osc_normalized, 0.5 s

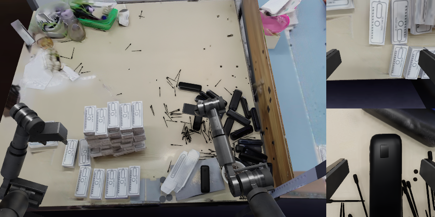R 673 -209 48, 40 -9 -91, -23 -97 0, 71. L 460 409 231, 3 -3 -100, 0 -100 3, 80. Camera 25 -41 1354, 46 1 -89, -2 -100 -1

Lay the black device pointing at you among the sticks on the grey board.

[0.022, -0.002, -0.159, 0.005, 0.010, -0.002, -0.63, 0.000, 0.000, 0.000, 0.000, 0.000, 0.000, -1.00]
